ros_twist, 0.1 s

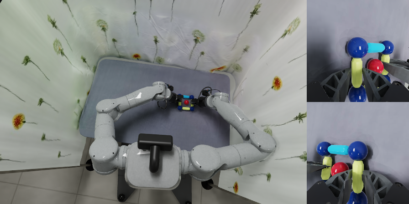R 393 -250 21, 23 45 -86, 3 -89 -46, 19. L 397 -158 19, 5 -60 -80, 2 -80 60, 18. Camera -5 8 1216, 31 1 -95, 7 -100 1

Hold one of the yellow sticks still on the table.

right_twist: {linear: {x: 0.000, y: 0.000, z: 0.000}, angular: {x: 0.00, y: 0.00, z: 0.00}}
right_gripper: {position: 0.006}
left_twist: {linear: {x: 0.000, y: 0.000, z: 0.000}, angular: {x: 0.00, y: 0.00, z: 0.00}}
left_gripper: {position: 0.004}
